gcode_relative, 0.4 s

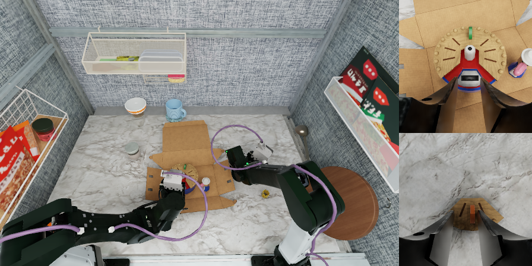R 371 -285 40, 57 -66 -49, -76 -65 -2, 32. L 264 51 95, 94 -18 -30, -18 -98 1, 31. Camera -76 -17 806, 65 -2 -76, -2 -100 1

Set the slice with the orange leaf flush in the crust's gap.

T1 G91 G1 X-0.8 Y-0.3 Z0.0 A0.0 B0.0 C0.0 S31.5
T2 G91 G1 X0.0 Y0.0 Z0.0 A0.0 B0.0 C0.0 S30.9
